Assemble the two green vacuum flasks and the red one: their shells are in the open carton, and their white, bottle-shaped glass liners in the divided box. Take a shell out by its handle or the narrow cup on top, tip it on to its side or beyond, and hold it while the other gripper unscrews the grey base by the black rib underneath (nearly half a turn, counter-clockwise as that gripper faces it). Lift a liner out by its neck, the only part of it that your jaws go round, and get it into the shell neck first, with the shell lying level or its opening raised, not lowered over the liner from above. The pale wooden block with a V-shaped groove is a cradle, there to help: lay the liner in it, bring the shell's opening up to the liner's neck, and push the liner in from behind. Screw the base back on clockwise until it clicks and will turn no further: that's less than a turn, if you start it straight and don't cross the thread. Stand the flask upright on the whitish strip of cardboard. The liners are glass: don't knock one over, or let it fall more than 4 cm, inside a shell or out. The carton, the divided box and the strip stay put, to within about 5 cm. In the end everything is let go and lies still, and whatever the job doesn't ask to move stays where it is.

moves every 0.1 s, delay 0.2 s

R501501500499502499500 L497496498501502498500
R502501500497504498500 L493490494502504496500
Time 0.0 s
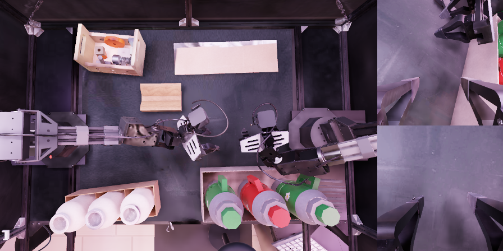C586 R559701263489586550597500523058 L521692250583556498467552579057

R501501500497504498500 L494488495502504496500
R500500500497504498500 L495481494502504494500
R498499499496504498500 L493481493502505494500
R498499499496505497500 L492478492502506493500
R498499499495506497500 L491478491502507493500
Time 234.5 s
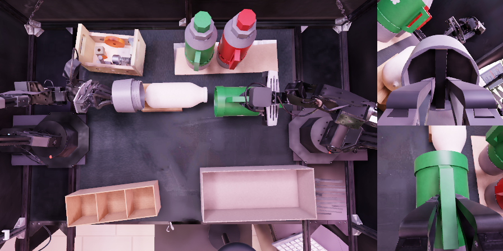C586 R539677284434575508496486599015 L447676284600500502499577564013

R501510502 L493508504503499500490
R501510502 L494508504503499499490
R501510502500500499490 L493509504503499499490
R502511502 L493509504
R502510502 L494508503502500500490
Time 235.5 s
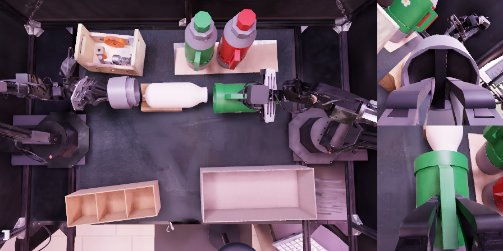C586 R538681288434574509496484599015 L442683288600500502498573569013

R502507500 L497504501
R502508500 L496504500
R501507500500500498490 L496504500502499499490
R501508500 L497503501
R501507499 L498502500
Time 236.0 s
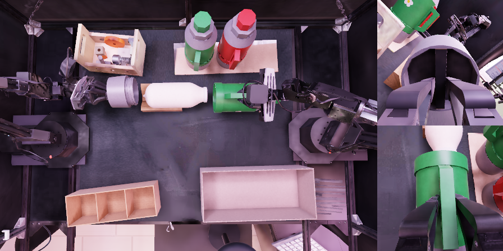C586 R539681288434574509496484599015 L441684289600500503498571570013

R501506498 L498502500
R502507498 L497503500
R501507498 L497504500
R501508499 L497503500502499500490
R501506500 L498503500
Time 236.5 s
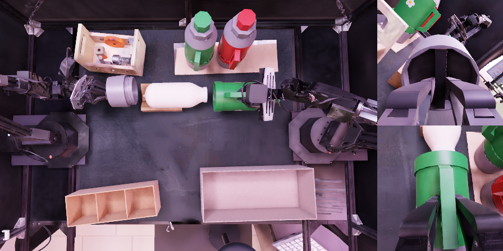C586 R539682289434575510496483599015 L440686290600500503498571570013

R502505500 L497504500
R501505500 L497504500
R501504500 L498503499
R501504500 L499502499
R501503500 L499501498
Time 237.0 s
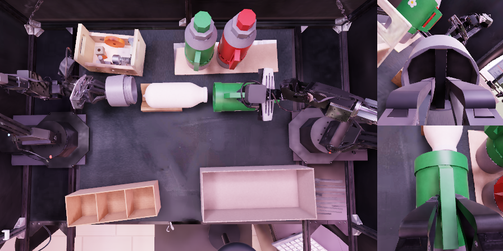C586 R538683289435575510496484599015 L439686291600500503498570571013

R502504499 L499501498
R501502499 L499501498
hold
L500501498
hold
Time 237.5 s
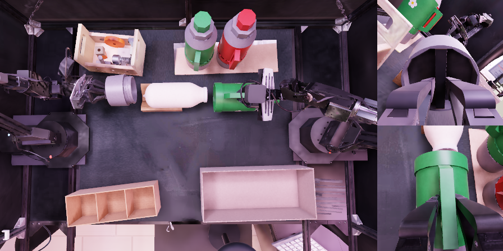C586 R539684289435575509496484599015 L439687291600500503498569572013

L501500497
L500499498
hold
hold
hold
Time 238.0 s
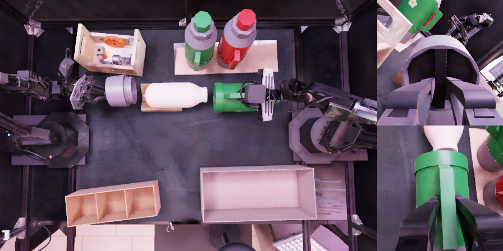C586 R539684289435575509496484599015 L439687290600500503498570572013

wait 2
R494502502502500501490 L504499499500501499490
R490504504 L508499499501503499490
R486504505503499501490 L511500498501504499490
R483502504503498502490 L512501498500504499490
R480499504503499502490 L511501500500504499490
R479498504503500503490 L511500501501503499490
R481497503504499502490 L510500501501503499490
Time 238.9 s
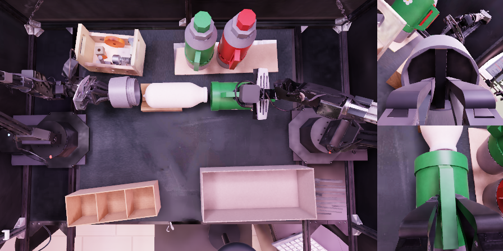C586 R535688291435575511496482598015 L442687289600498500501570572013

R481496502503499502490 L509500501
R479495501 L508501502
R478495499 L508501502
R482495499 L507501502
R482495499 L508501502
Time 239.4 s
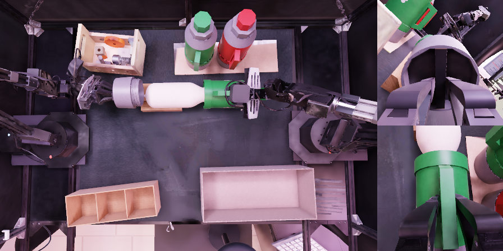C586 R528688292435575513496480598015 L446686289600498498503570572013

R481495499 L508501502
R479495498 L508501501
R482494498 L507501502
R483494499 L511501501
R482494499 L516501502
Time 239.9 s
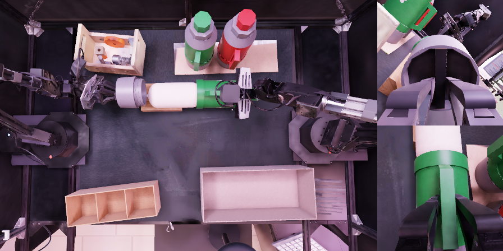C586 R522688292435575513496479598015 L448686289600497498503570572013

R480494499 L519501501
R482494498 L518502501
R484494498 L518502502
R486495499 L519502502
R486494498 L520501501
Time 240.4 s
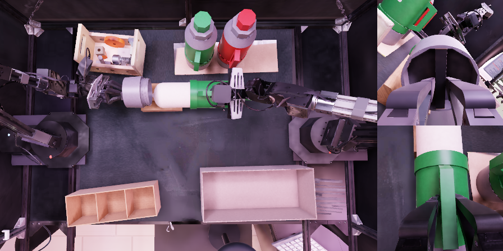C586 R516688292435575513496479598015 L455686289600498498503570572013

R486495498 L520501501
R487494498 L517501502
R490495497 L516501502
R493494498 L516501501
R494494498 L517500500
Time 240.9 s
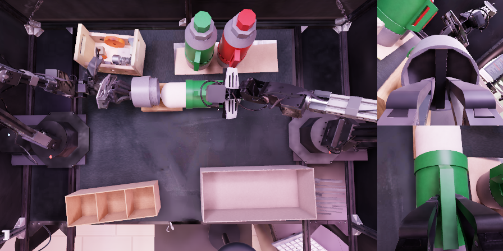C586 R513688292435575513496479598015 L460687290600498499502570571013

R494495498 L518501499
R494494498 L518501498501503500490
R494494498 L517501497501503500490
R494494498 L516501496502503500490
R494494498 L515500496502503500490
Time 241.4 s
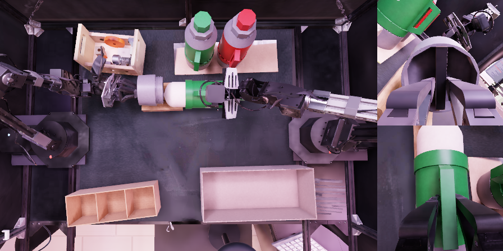C586 R513689292435575513496479598015 L464687291600498500501570571013

R494494498 L513500495502503500490
R494494498 L515500495502503500490
R494494498 L514500494502504500490
R495494497 L515500494502504500490
R495494497 L515499494502504499490
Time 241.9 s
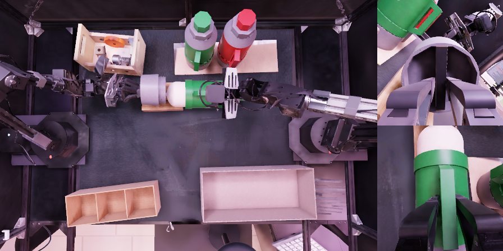C586 R513689292435575513496479598015 L466687292600499501500570571013

R494493498 L514498494502504499490
R495494498 L513499494501504499490
R495494498 L512499495501503499490
R495494498 L513498495502503499490
R495494498 L514498494502504499490
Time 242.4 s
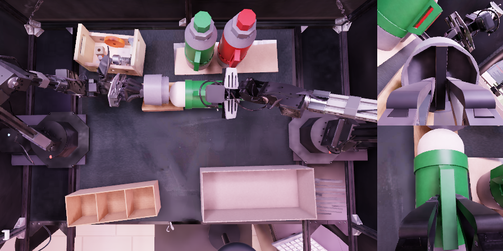C586 R513689292435575513496479598015 L468687291600499501500570571012

R495494498 L514498495502504499490
R495494498 L513499495501504500490
R495494498 L514498495502503500490
R495494498 L515498494502503499490
R494494498 L514498494502503499490
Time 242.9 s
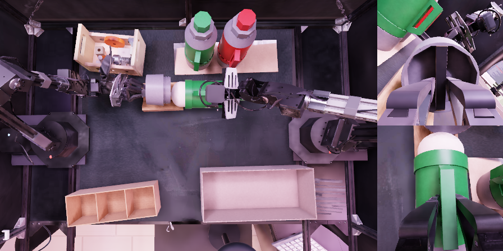C586 R513688292435575513496479598015 L470687291600499501500571571012

R494494497 L511498495502504499490
R495493498 L507498497502503499490
R496494499 L506499498
R497495499 L505499498
R498496500 L505498499
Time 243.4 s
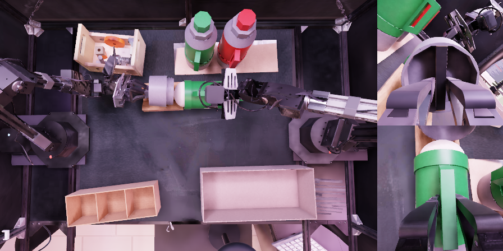C586 R512688291435574513495479598015 L472687291600499499502570571012

R499497500 L504499499
R499497500 L503499499
R499497501
R499497500
R499498501
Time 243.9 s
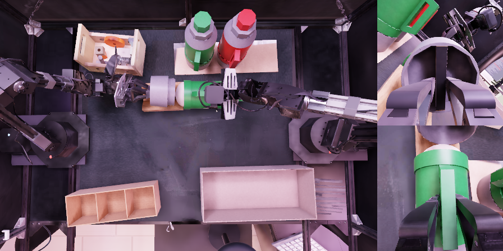C586 R512687291434574513495479598015 L473687290600498497503569572012

R499497500
R499497500
R499498500
R499498501
R499498500
R503488500 L497492499
R507480500 L494484499
R509464494498500500490 L493474493495499499490
R512456490496500498490 L493469488489498498490
R510465489496500497490 L495477488489497499490
R507478492496500497490 L497486490492498499490
R505488494497501497490 L497492493493497500490
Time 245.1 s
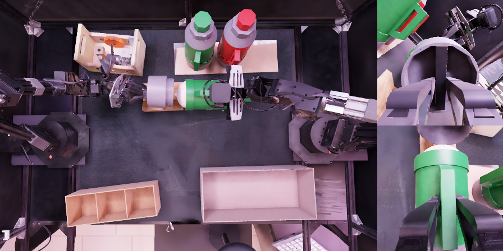C586 R515672287434574510495482598015 L472676286600495497506575565012

R505489495497501498490 L497493495493497500490
R504488494497501498490 L497493494493498499490
R503488495497501498490 L497493494493498499490
R504488496497501498490 L497493494493498499490
R504490496497500498490 L497494495494498500490
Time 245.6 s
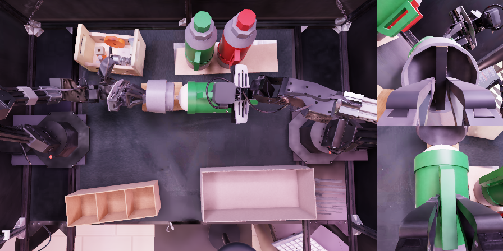C586 R516665284435576507495486599015 L473672282600492499507581558012

R503489496497501498490 L498494496494497500490
R503490495497501498490 L498494496493497500490
R503490495497501498490 L497495495493498500490
R503491496497501498490 L497496496494498500490
R503492497497501498490 L497496497494497500490
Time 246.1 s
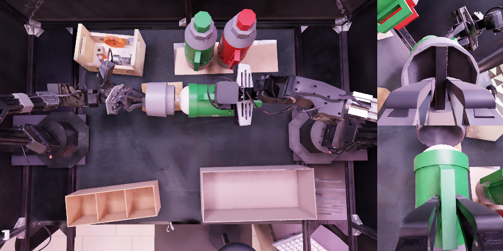C586 R517660282436576505494489599015 L474669279600491500508585552012

R503493497498501498490 L497497498495497500490
R503494498 L497497499495498500490
R502495498498501498490 L497499499495498500490
R502496499 L497499499496498501490
R502498499 L497500499496498501490
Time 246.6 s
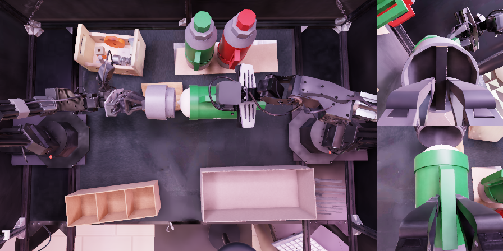C586 R517655280436577503494492599015 L474667277599489502509588547012

R502497499498500498490 L497500500496498501490
R502498499 L497500500497498501490
R502499500 L496500500497498501490
R502500500 L497501501497498501490
R502500500 L499501501497498500490
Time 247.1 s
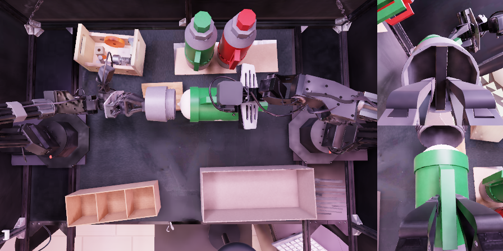C586 R517653279437578501494493600015 L474665276599489502509589544012

R501500500498501499490 L500501502497498500490
R501500501498502498490 L500501501497498501490
R501499500 L501501502497498501490
R502500501 L501501501497499501490
R502501500 L501500502
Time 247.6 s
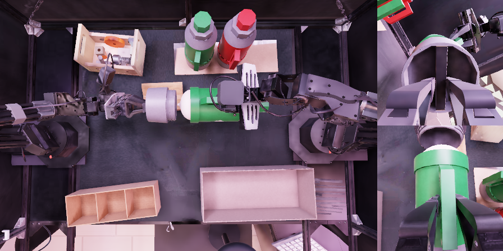C586 R517651278437578501494494600015 L475665275599489503509591542012

R502501501 L501498502
R501501501498501499490 L501498504498498500490
R501502501 L502499504
R502503502 L503499504
R502503503 L502500505
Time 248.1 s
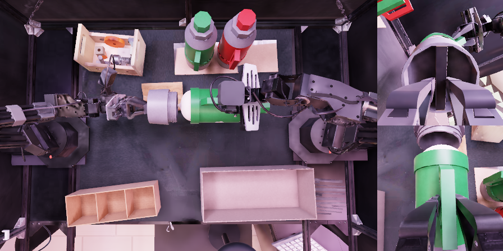C586 R518650277437578500494495600015 L476664274599489503509591539012

R502504504 L501500505
R502504504 L500501506
R501504504 L499501506
R501504503 L499501506
R500503502 L499502505
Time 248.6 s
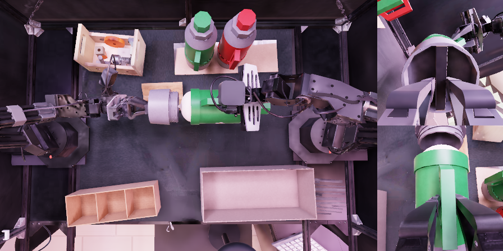C586 R518650277437578500494496600015 L477664273599489503509591539012

R500503500 L499502504
R500503500 L499501504
R499503500 L499501504
R500503500 L500501502
R500501500
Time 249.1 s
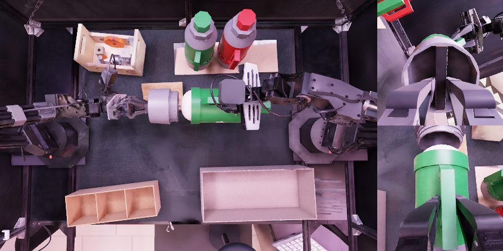C586 R518650278438578500495496600015 L477664274599489504508592539012

hold
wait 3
L504500498
L507499498
L514498497
L519498497
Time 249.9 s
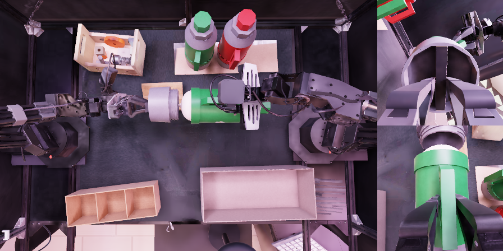C586 R518650278438578500495496600015 L477664275599489505508592538012

L522499497
L523498498
L515498498
L513498499
L513498499
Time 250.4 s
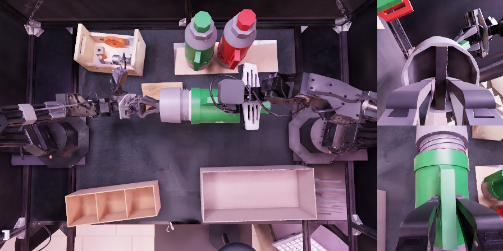C586 R518650278438578500495496600015 L486664274599490505508592538012

L514498498
L511498497
L507497499509500500490
L503498499517500500490
L503498499522500499490
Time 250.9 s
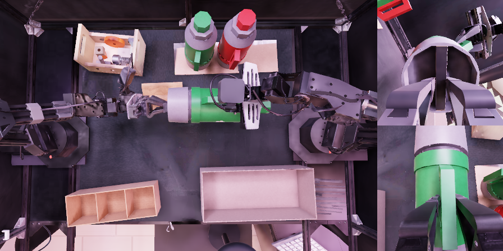C586 R518651278438579500495496600015 L490664275599490505507590543012

R499498499 L503497499523500499490
R498500499 L503497499523500499490
R498499499 L502497499523501499490
L502496499524501499490
L502496499524501498490
